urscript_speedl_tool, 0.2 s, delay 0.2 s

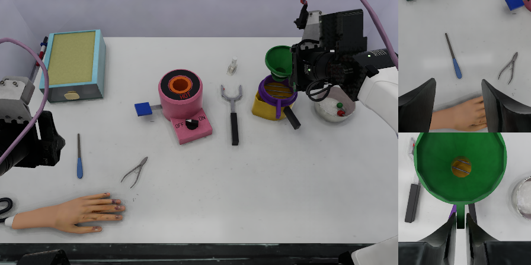R 232 532 459, -14 69 71, 98 0 20, 9. L -305 508 281, 6 58 81, 100 1 -8, 55. Camera 727, 0 86 51, 100 -1 0

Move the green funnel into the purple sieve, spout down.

speedl(in_tool([-0.012, 0.011, 0.003, 0.00, 0.00, 0.00]), a=5) # right
rq_move(255) # right
speedl(in_tool([0.000, 0.000, 0.000, 0.00, 0.00, 0.00]), a=5) # left
rq_move(105) # left
